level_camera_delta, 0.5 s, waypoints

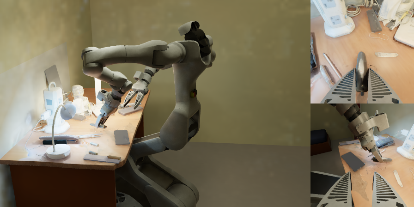R -151 692 1859, -41 57 -71, -86 0 50, 64. L -325 776 1770, -46 84 29, 54 0 84, 33. Base. Camera 818, 0 34 94, 100 0 0

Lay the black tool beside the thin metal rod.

R500500500500500500502 L472489490501461503487 B500500500
